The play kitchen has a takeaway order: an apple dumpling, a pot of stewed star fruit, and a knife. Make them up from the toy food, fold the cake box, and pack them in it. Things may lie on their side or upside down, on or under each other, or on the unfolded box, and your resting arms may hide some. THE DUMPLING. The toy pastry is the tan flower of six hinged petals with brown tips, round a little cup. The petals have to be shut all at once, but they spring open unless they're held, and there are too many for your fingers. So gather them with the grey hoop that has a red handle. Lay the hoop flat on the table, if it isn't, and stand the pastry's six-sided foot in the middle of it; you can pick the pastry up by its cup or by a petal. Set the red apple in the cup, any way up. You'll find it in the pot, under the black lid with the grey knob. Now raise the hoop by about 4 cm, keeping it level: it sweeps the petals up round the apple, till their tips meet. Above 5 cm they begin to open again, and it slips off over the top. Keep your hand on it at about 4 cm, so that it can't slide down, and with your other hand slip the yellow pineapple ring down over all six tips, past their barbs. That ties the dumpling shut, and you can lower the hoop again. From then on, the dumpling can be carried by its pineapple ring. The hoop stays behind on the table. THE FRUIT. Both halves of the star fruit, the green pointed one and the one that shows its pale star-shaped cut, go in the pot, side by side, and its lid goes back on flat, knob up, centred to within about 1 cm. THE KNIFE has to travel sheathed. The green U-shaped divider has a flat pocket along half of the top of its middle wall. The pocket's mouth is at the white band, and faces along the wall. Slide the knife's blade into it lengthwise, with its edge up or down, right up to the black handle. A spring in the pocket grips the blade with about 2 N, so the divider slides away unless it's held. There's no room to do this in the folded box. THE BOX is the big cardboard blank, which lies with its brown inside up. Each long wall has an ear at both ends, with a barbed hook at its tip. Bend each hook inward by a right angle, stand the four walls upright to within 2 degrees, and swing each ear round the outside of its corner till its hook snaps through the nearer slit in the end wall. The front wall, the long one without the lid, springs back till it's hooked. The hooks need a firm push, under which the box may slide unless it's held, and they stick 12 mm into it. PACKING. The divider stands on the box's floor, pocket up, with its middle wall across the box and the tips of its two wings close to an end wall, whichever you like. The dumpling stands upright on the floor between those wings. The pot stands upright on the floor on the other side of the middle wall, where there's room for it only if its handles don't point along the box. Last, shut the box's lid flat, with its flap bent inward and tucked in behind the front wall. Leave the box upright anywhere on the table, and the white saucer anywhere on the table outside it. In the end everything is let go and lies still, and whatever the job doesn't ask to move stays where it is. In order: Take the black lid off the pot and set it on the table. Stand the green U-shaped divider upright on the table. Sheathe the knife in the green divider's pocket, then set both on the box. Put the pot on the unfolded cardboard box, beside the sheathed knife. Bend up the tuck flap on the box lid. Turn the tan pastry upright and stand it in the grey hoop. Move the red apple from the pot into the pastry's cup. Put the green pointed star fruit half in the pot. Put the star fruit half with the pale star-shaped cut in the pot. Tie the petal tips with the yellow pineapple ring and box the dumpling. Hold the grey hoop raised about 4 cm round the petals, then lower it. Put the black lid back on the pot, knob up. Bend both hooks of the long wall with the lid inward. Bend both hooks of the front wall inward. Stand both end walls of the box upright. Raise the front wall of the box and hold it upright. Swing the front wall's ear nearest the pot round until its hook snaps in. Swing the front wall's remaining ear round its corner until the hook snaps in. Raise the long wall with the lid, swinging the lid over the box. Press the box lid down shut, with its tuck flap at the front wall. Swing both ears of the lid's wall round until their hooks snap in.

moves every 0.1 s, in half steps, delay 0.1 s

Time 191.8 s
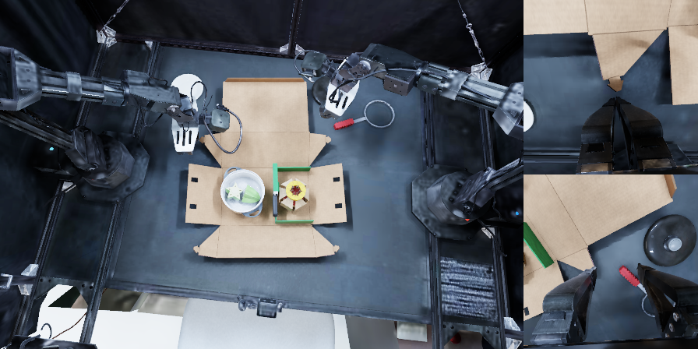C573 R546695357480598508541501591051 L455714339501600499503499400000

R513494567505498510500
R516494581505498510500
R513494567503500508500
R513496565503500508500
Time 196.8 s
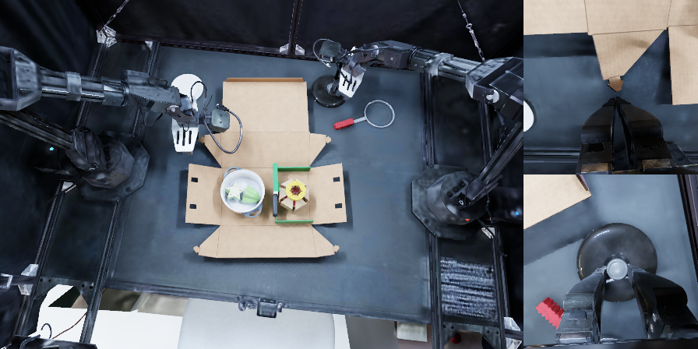C573 R555720383467594511536502593025 L455714339501600499503499400000

R502372501
R496346509506502502490
R488348493506502502490
R479354477506502502490
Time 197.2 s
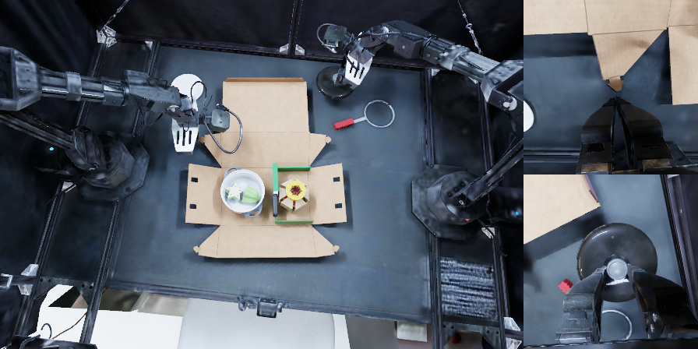C573 R556703383468594510536503593025 L455714339501600499503499400000

R465394452506498502490
R453432434505496504490
R448456428505498504490
R466468450
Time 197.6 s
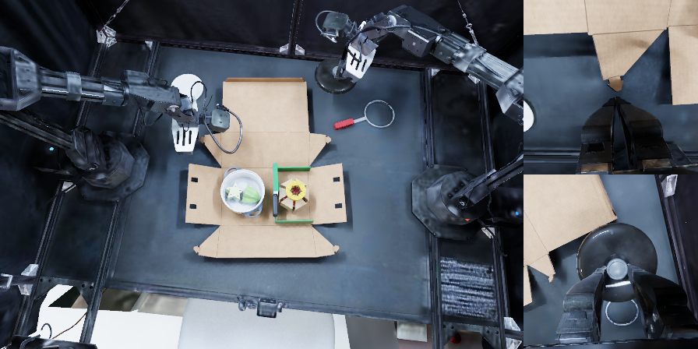C573 R551688376468594511537502593025 L455714339501600499503499400000

R468480449
R467486442
R455486429
R464486443
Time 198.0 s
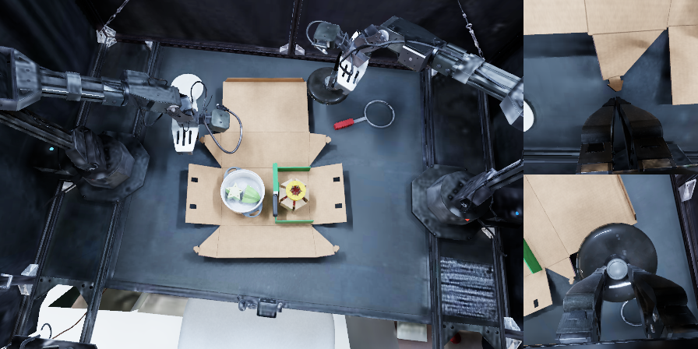C573 R544687365468594512538501593025 L455714339501600499503499400000

R465484446
R465488441
R455488427
R464486443
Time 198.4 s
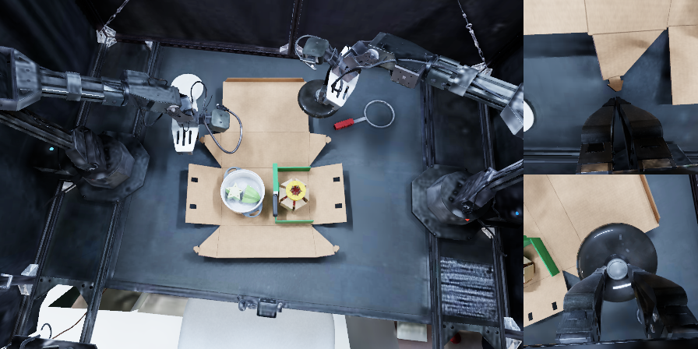C573 R539687357468594512538501593025 L455714339501600499503499400000

R466486444
R467486442
R457486430
R464486443
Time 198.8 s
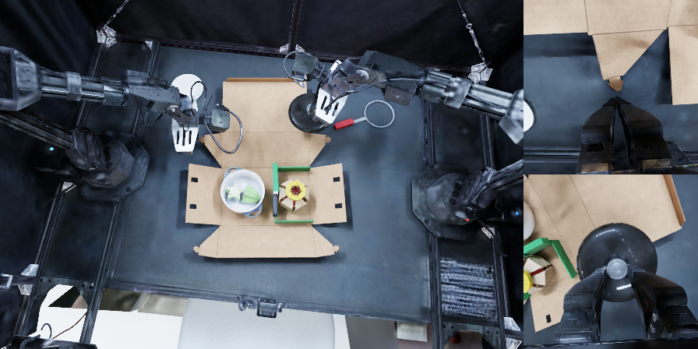C573 R533687347469594512538501593025 L455714339501600499503499400000

R465486448
R460486444
R450484431
R459488445
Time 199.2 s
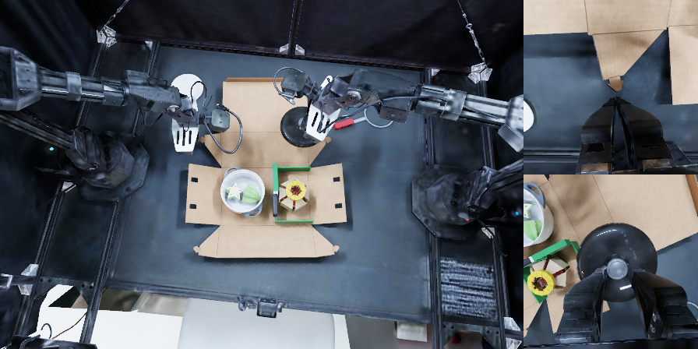C573 R526686335468594513538500593025 L455714339501600499503499400000

R462492444
R458492443
R451490432
R462490444
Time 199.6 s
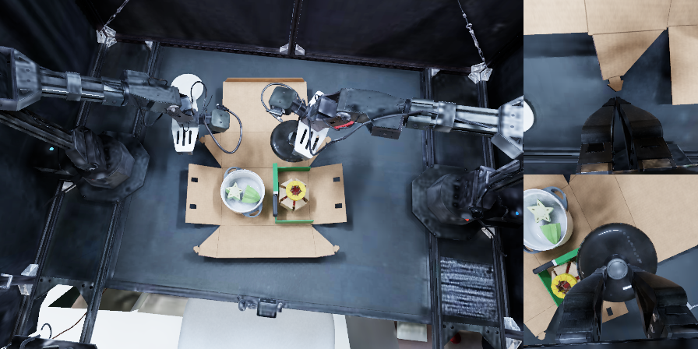C573 R521686327468594513538500593025 L455714339501600499503499400000

R462490444
R456490442
R451488432
R462490444
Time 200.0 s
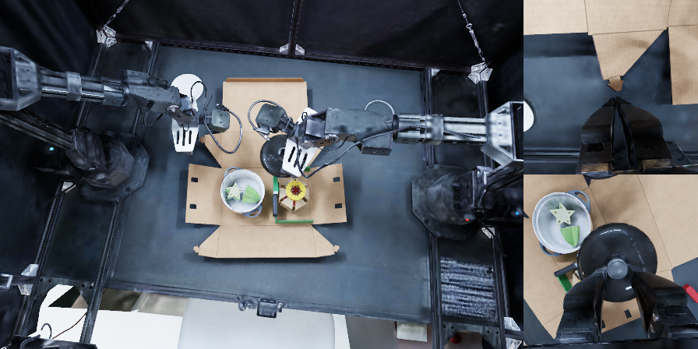C573 R515686317469594513538500593025 L455714339501600499503499400000

R462490444
R458488443
R457488438
R462486442
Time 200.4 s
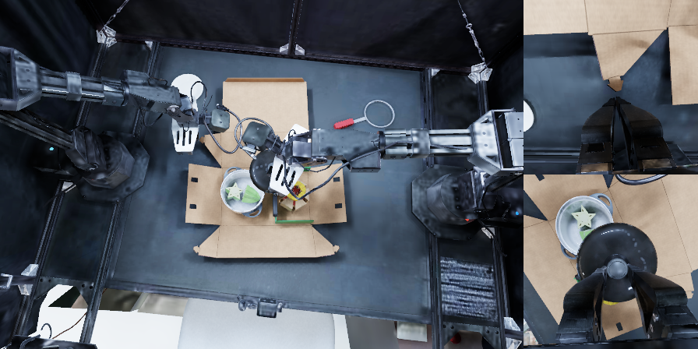C573 R508687306469594513537500593025 L455714339501600499503499400000

R471500459
R477508472
R482512480
R484508481
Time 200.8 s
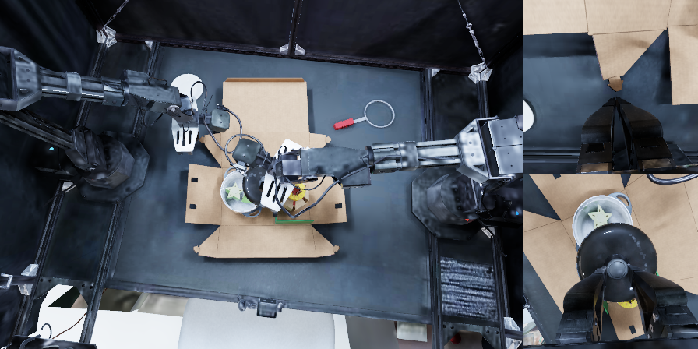C573 R505689301469594513537499593025 L455714339501600499503499400000

R484504481
R486504482
R487504484
R489504485
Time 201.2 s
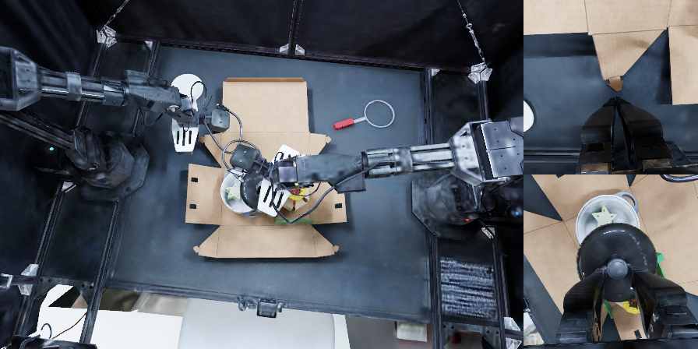C573 R504692299469594513537499593025 L455714339501600499503499400000

R489502485
R490498487
R491494490
R492492493
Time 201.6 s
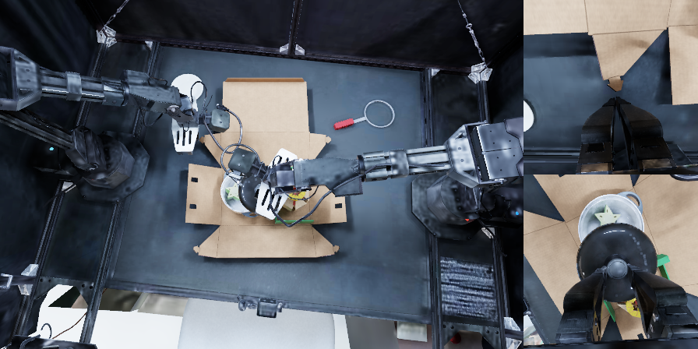C573 R503694298469594513537499593025 L455714339501600499503499400000

R494490493
R494488493
R494488493
R494488493
R494490493
R494488493
R494490493
R492488493
R494488493
R493488495
R494488493
R495490492
R494488493
R494490493
R494490493
R494488493
R494490493
R494488493
R494488493
R494488493
R494488493
R494488493
R494490493
R468498498
R441512509
R439512513
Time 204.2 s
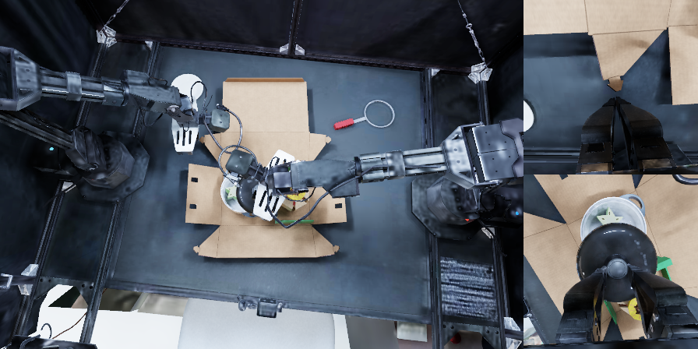C573 R500695297468594513537499593025 L455714339501600499503499400000

R447528514
R450538517
R465536512
R480520507
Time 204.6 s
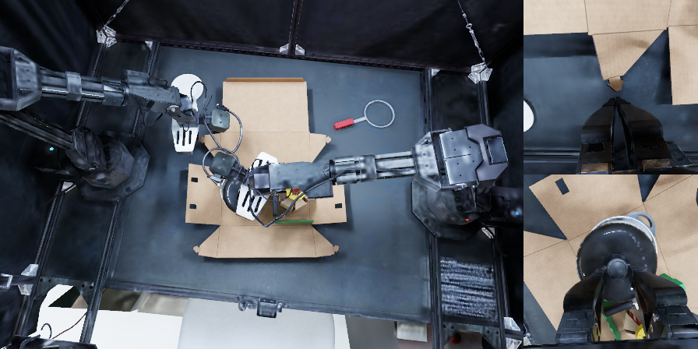C573 R491703299469594513537499593025 L455714339501600499503499400000

R489506506
R494502504
R496500505
R499500504
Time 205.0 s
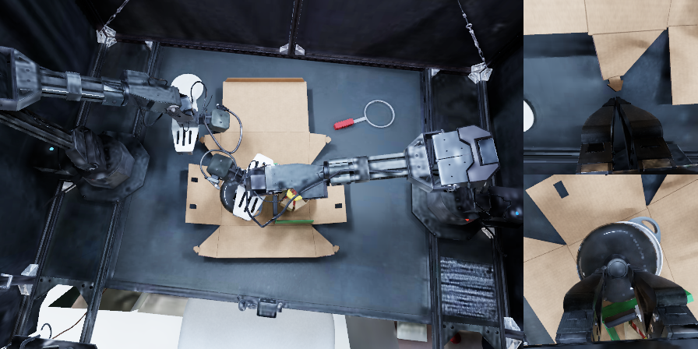C573 R490705299468594513537500593025 L455714339501600499503499400000

R500498504
R500498504
R500498506502500501526
R500496504500500500526
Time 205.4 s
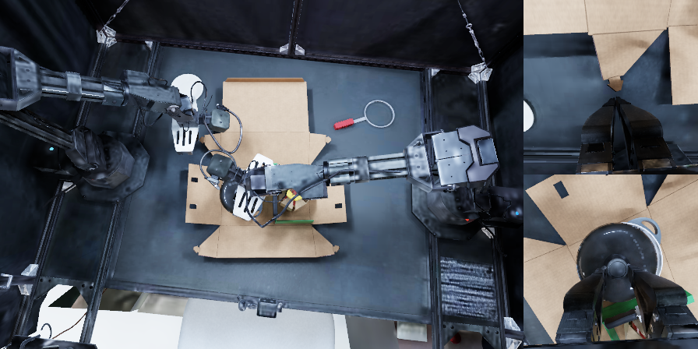C573 R490705299468594513537500593028 L455714339501600499503499400000

R500496504500500500521
R499494508
R500496506
R500496506
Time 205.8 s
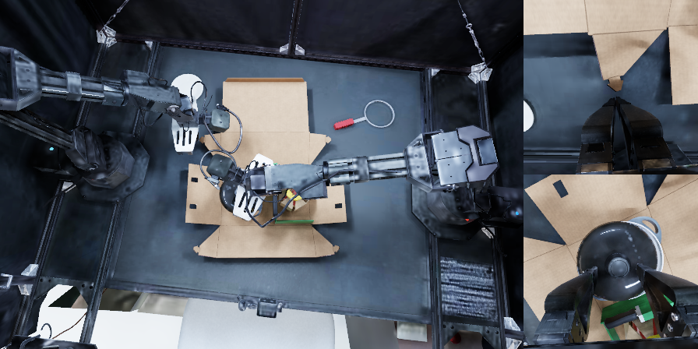C573 R490705299468594513537500593049 L455714339501600499503499400000

R500496504
R500494506
R500492506
R500450504
R500406504
R520392521500496500500
R544394536499494502500
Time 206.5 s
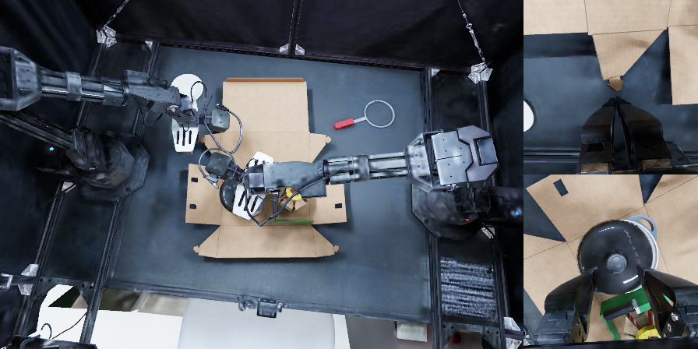C573 R492699299472595512535498594049 L455714339501600499503499400000

R559422547499492502500
R570456551499494497500
R574476548498492495500
R573482545498492495500
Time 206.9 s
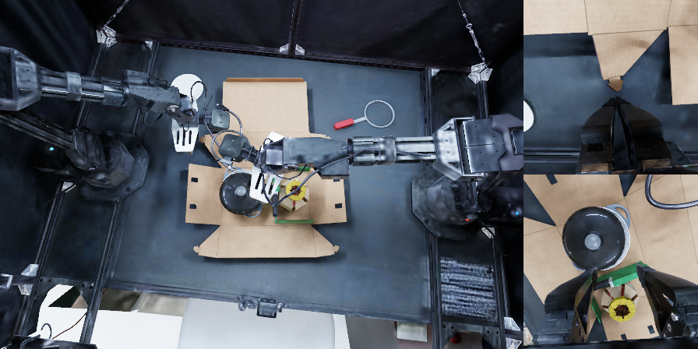C573 R502691306473596511531498595049 L455714339501600499503499400000

R573482545497492497500
R571484543498492495500
R573486543498492495460
R573488545498492495460
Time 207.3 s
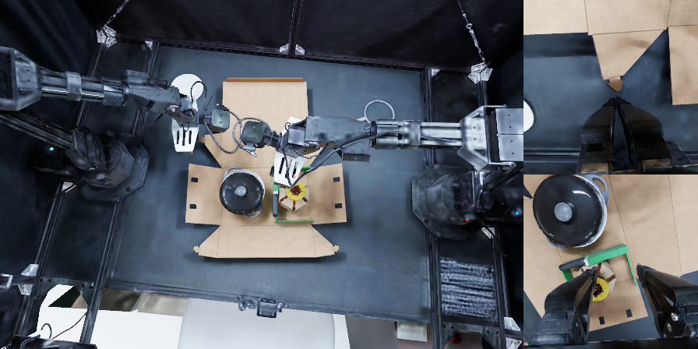C573 R514691314478597507525498597042 L455714339501600499503499400000

R573490543498490495464
R574490542498492495484
R576492542498492493500
R577494540498492493500
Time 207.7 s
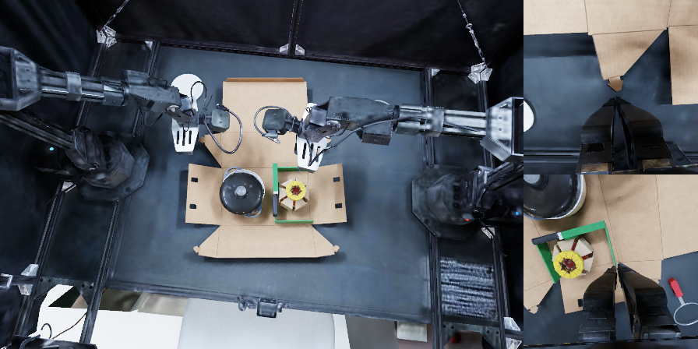C573 R527690321482598505518499598000 L455714339501600499503499400000

R576494542497492492500
R576494542497492492500
R573496543497492492500
R576502542497492490500
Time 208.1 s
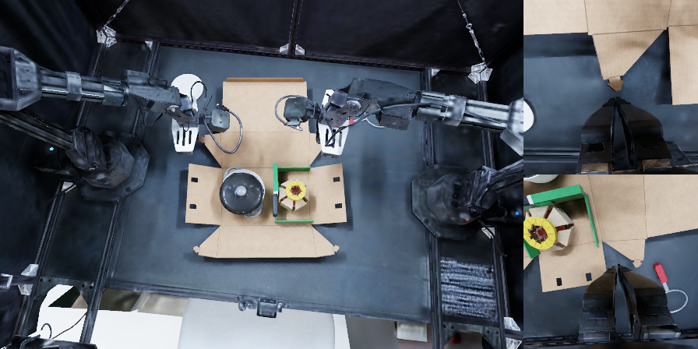C573 R540690329486599502512499599000 L455714339501600499503499400000

R575508540497492490500
R573512539497492490500
R548536525498492493500
R527560513498492493500
